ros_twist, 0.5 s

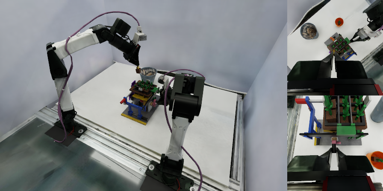R 332 -109 107, 1 87 -49, 100 -1 -1, 15. L 370 53 306, 58 -49 -64, -64 -77 0, 5. Camera -290 -340 692, 68 37 -63, 47 -88 -1

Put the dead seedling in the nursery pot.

right_twist: {linear: {x: 0.000, y: 0.000, z: 0.000}, angular: {x: 0.00, y: 0.00, z: 0.00}}
right_gripper: {position: 0.000}
left_twist: {linear: {x: 0.118, y: -0.002, z: -0.013}, angular: {x: -0.08, y: -0.10, z: 0.15}}
left_gripper: {position: 0.000}
